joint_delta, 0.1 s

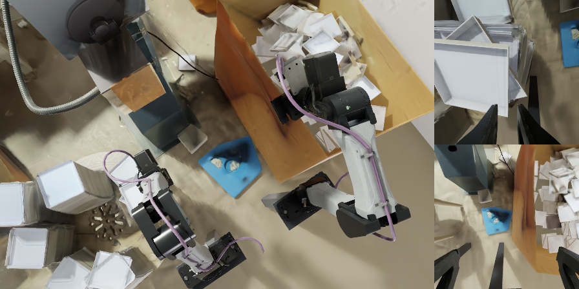R joints -13 75 91 -79 -5 -12, 275 -236 553, 45 -1 -89, 1 -100 2, 90. L joints 0 117 52 -20 -13 4, 317 227 193, 9 22 -97, -5 -97 -22, 18. Camera 146 71 1319, 16 -10 -98, -54 -84 0

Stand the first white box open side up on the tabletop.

L498502501489497497499
